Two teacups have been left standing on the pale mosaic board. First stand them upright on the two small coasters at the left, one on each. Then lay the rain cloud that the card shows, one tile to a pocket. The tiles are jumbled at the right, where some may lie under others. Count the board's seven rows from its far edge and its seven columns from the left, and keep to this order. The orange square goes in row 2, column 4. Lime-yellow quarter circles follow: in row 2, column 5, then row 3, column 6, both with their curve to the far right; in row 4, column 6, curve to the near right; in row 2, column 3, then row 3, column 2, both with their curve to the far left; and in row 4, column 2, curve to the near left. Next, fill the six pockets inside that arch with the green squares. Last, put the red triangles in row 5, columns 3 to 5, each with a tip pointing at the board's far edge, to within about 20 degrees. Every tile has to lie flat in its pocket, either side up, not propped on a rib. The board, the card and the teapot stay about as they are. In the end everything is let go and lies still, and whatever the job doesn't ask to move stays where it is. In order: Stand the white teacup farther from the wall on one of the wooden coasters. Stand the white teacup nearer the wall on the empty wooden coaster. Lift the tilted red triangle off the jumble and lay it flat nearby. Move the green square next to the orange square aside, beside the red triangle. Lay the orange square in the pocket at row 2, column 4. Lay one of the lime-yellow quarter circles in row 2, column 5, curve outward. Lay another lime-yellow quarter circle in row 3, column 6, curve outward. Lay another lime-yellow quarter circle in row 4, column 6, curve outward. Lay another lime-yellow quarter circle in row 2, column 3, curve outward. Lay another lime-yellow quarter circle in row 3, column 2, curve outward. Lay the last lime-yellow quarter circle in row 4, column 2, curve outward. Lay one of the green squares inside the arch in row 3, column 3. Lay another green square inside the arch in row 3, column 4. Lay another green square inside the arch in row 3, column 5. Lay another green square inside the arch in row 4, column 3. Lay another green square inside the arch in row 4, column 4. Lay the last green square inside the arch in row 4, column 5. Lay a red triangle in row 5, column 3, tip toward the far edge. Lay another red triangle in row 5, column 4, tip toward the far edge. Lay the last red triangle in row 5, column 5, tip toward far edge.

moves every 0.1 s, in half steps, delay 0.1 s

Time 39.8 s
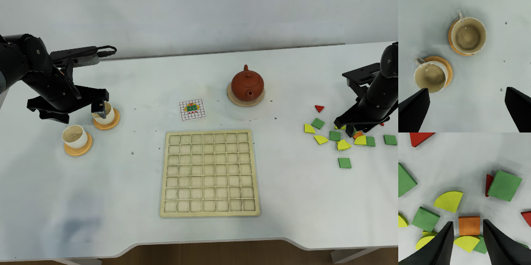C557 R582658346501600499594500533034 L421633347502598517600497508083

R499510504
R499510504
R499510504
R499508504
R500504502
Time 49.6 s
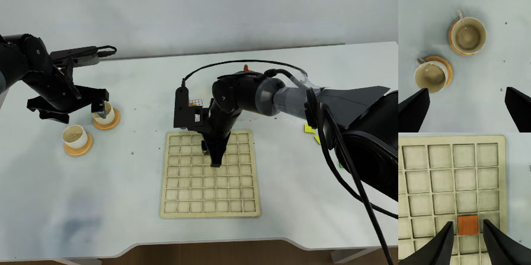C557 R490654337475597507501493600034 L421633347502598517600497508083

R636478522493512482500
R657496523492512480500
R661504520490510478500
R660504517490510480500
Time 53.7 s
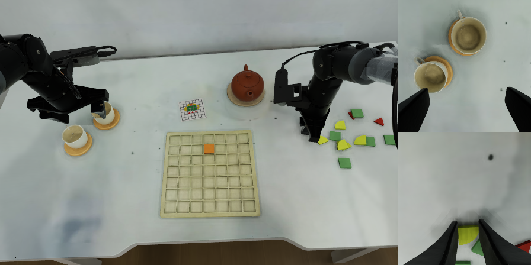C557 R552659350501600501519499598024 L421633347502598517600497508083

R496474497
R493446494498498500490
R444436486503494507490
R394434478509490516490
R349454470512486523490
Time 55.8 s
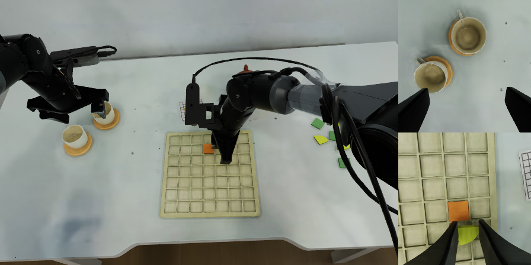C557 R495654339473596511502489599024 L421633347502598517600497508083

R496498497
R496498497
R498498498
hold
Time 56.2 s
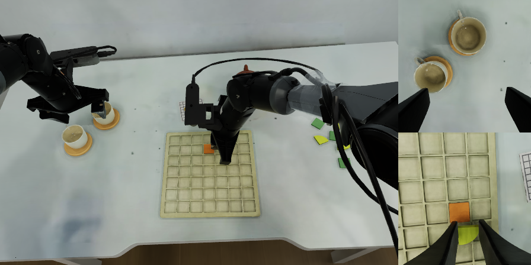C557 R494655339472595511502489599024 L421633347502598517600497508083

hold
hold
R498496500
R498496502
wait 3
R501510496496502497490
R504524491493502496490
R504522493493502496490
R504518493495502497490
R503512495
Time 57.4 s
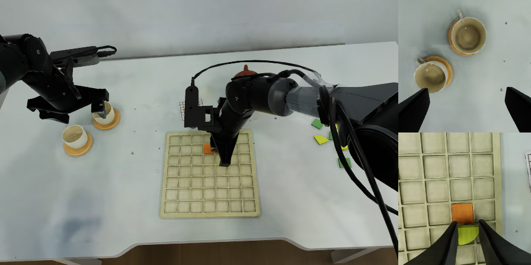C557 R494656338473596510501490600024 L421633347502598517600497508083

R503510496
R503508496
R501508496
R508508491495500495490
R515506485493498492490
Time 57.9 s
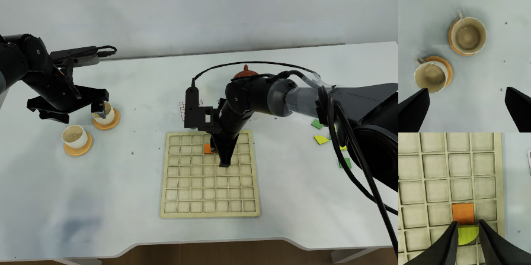C557 R494657338473596509502491600024 L421633347502598517600497508083

R513502488495498495490
R510500492497498495490
R508500493
R507500495
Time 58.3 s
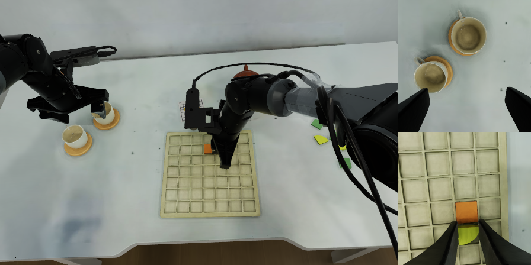C557 R495657337474596507503493600024 L421633347502598517600497508083

R507500497
R507500497
R507498497
R504500499
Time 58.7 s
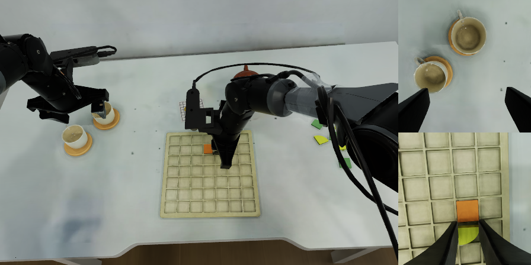C557 R495657337475597507502493600024 L421633347502598517600497508083

hold
hold
hold
R500498500500500500514
R500500500500500500511
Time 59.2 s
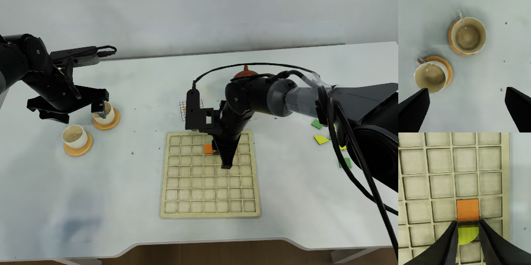C557 R495657336476597507501493600025 L421633347502598517600497508083

R500500500500500500507
hold
hold
hold
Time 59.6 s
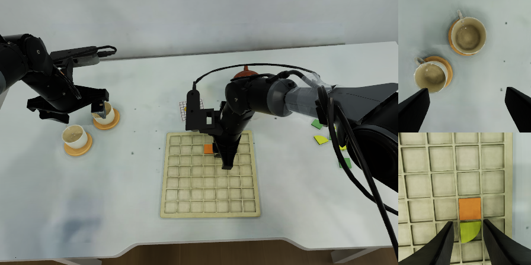C557 R496657336476597506501494600034 L421633347502598517600497508083

R501478504
R503456507502502502500
R549450508501504496500
R592454509500508492500
R633474507499510485500
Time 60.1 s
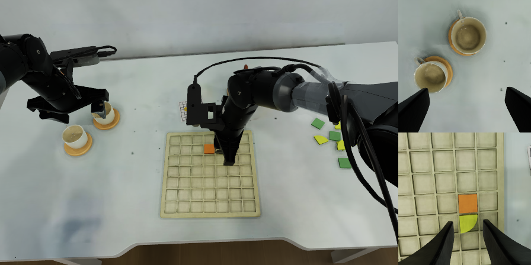C557 R499651336476597507502493600034 L421633347502598517600497508083

R654492506495510483500
R661500503495508483500
R661500503495508483500
R659498503495508483500
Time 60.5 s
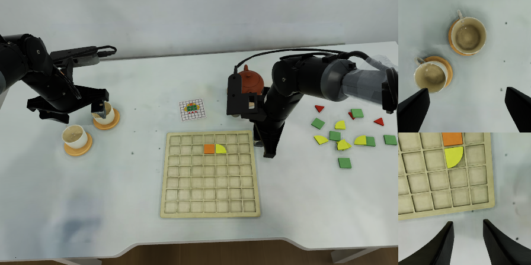C557 R523648338485599507509494599034 L421633347502598517600497508083

R659498503495508483500
R657498500495508483500
R657498500495508483500
R657500500493508484500
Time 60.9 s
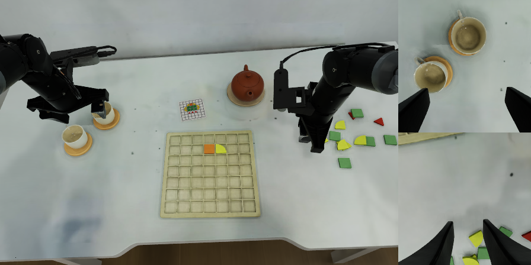C557 R549647339494600506515494599034 L421633347502598517600497508083

R655500500493508484500
R642502497493506486500
R627502500495506487500
R595516504496502489500
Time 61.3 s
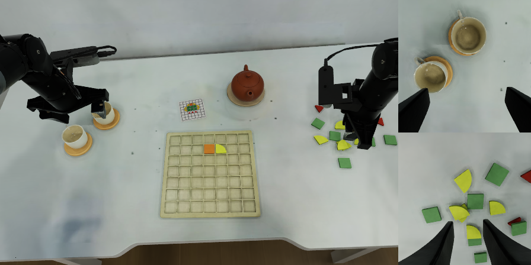C557 R574647339503600504521496598034 L421633347502598517600497508083

R573532505498502491500
R540536502
R522532505
R509522504
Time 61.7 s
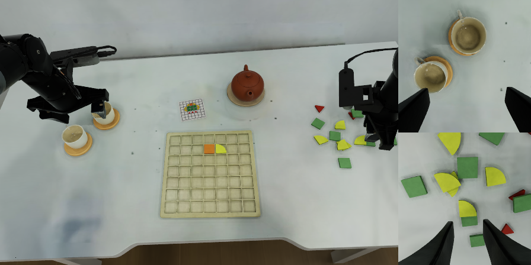C557 R584650340507600502523496597034 L421633347502598517600497508083

R506516501
R506512499
R506510499
R506510499
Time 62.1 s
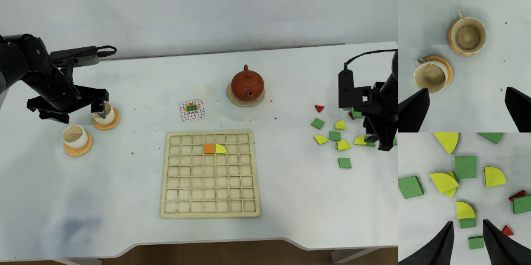C557 R585651340507600503522496597034 L421633347502598517600497508083

R504510499
R504508499
R502506498
hold
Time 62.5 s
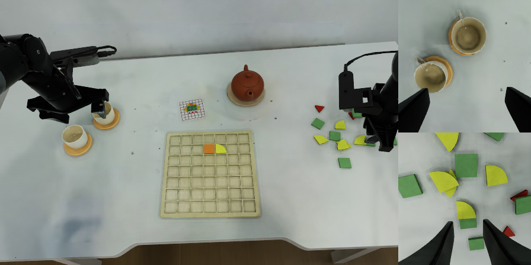C557 R585652340507600502522496597034 L421633347502598517600497508083

hold
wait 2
R500510500498500500500
R502520500
R502524500498500500500
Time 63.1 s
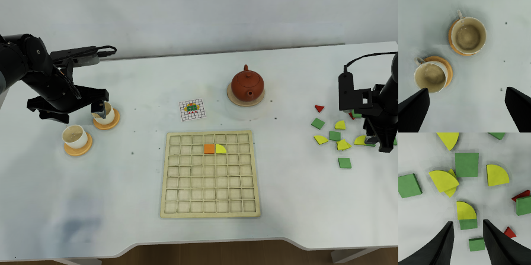C557 R585653340507600502522497598034 L421633347502598517600497508083

R502524502
R502520502498500500500
R502516500
R502508500
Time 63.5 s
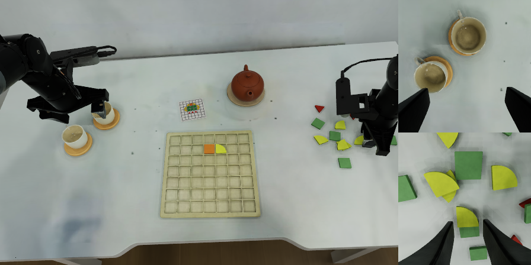C557 R586657340508600500521498598034 L421633347502598517600497508083

hold
hold
hold
R500500502500502500478
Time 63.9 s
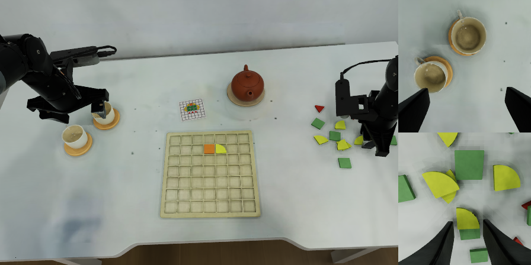C557 R586658340508600500521498598034 L421633347502598517600497508083

R500500502500502500478
R500500502500502500488
R500500502500500500489
R500498502500500500489
hold
R494476501
R490452498
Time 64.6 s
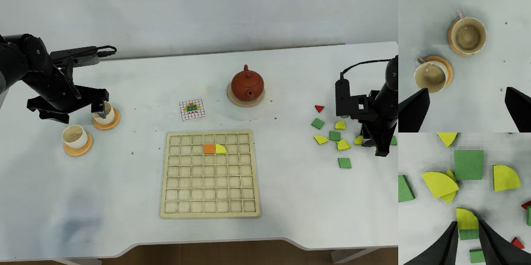C557 R586658340508600500521498598024 L421633347502598517600497508083

R447440489500520500490
R406438482500542500490
R364458478500562498490
R346476472500574498490
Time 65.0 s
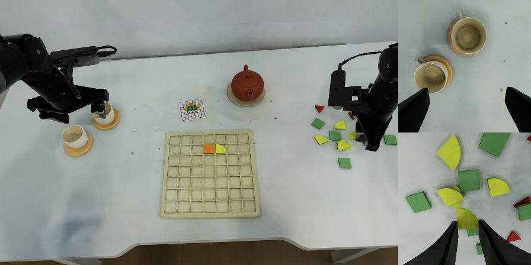C557 R577651339508600499534498594024 L421633347502598517600497508083

R341488471500580498490
R339490470500582498490
R339492470500582498490
R339496466498582498490
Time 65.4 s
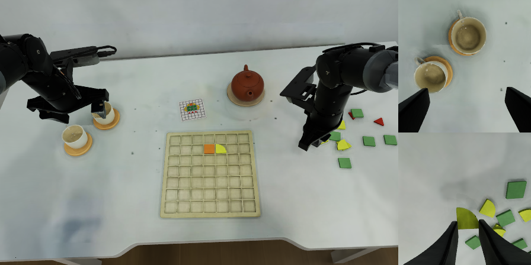C557 R550649335510599497570496571024 L421633347502598517600497508083

R342496465496582497490
R342496465496584499490
R352496465496576499490
R364498465496570499490
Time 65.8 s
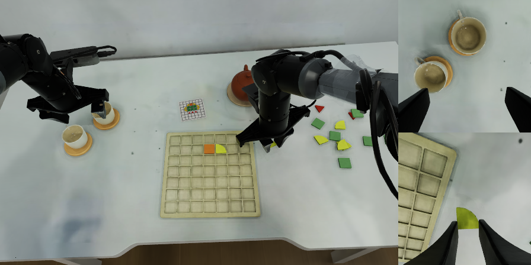C557 R524649332510599493594493534024 L421633347502598517600497508083

R394512472496556499490
R419524477496544501490
R453528482496526501490
R477524485496514501490
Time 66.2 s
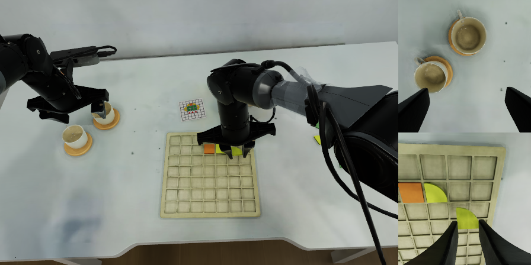C557 R507652328508599490600492505024 L421633347502598517600497508083

R488510489498506502490
R491502494
R493498496
R493498494
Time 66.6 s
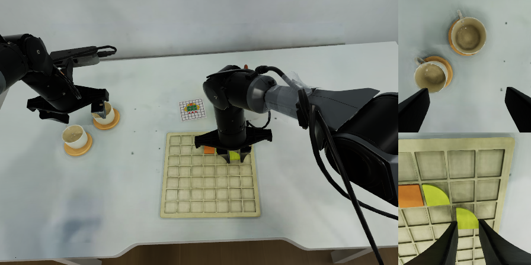C557 R507655328509599489600491501024 L421633347502598517600497508083

R493498494
R493498494
R495498495
R495498497
R496498497
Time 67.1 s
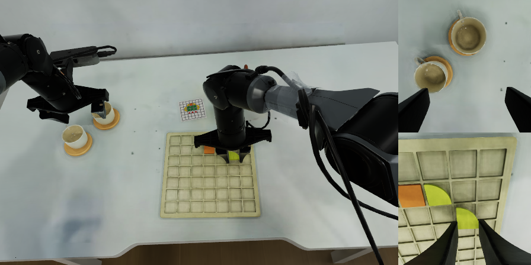C557 R506655327508599489600492501024 L421633347502598517600497508083

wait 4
R501498494498500500490
R502498490494500499490
R504510493495500497490
R507520495495500495490
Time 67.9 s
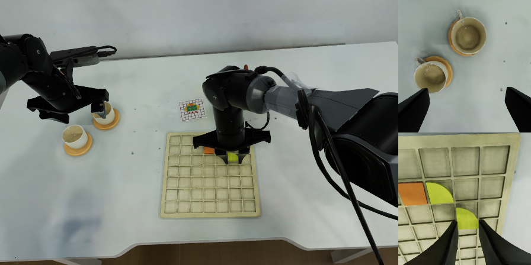C557 R505655327507599488600493501024 L421633347502598517600497508083

R509518498497498495490
R507514497
R504506499
R504504501
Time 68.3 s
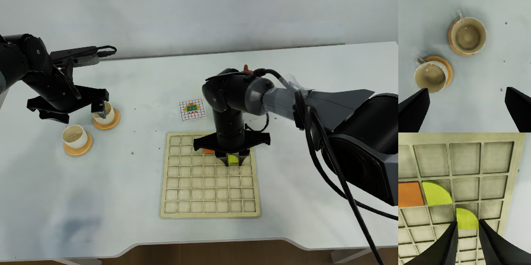C557 R506656326508599487600492501024 L421633347502598517600497508083

R504504501
R504504501
R496504507502500502490
R489504512505500505490
R489502512505500505490
R492500511505500505490
R496500507
R497500505
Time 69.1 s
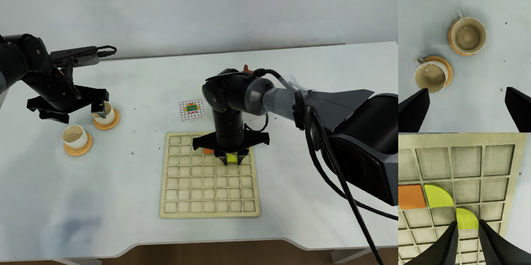C557 R505657327507599488600493501024 L421633347502598517600497508083

R499500504
hold
hold
hold
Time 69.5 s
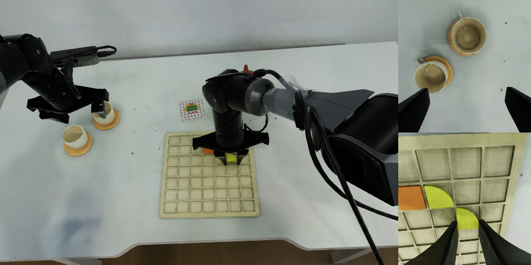C557 R505657327507599489600493500024 L421633347502598517600497508083

R500500502500500500514
R500498502500500500511
R500498502500500500507
hold
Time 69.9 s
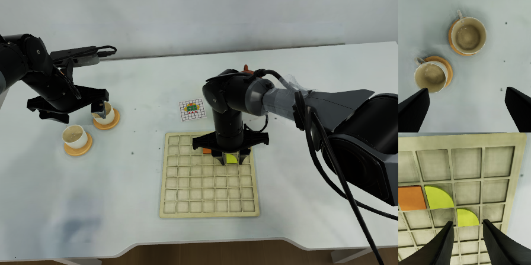C557 R505657327506599489600494500034 L421633347502598517600497508083

hold
hold
hold
hold
hold
